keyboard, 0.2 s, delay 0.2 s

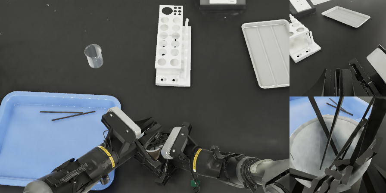R -14 818 307, -82 41 40, 45 2 89, 54. L -10 714 319, 67 36 65, 69 2 -72, 3. Camera 862, -3 87 48, 100 4 0

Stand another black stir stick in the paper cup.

R> x1 L> a1 f6 s1 x2
